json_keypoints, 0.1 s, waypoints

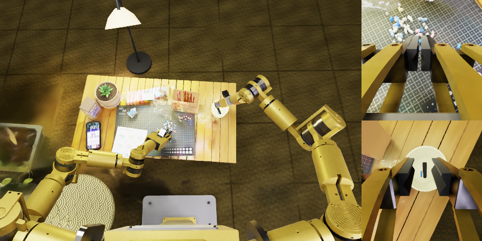R 612 -230 126, 32 12 -94, 34 -94 0, 25. L 482 50 39, 49 -28 -82, -50 -87 0, 3. Camera 71 -33 1379, 34 1 -94, -1 -100 -2
{"right": {"points": [573.4, -243.9, 239.1, 604.8, -208.6, 126.5, 620.0, -251.0, 126.5]}, "left": {"points": [422.7, 84.0, 138.1, 476.0, 40.0, 39.3, 487.6, 60.2, 39.3]}}

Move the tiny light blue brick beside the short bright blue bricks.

{"right": {"points": [574.0, -242.6, 239.1, 605.8, -208.4, 126.2, 621.0, -251.5, 126.7]}, "left": {"points": [422.4, 81.7, 138.0, 476.9, 39.4, 39.3, 486.7, 56.8, 39.3]}}
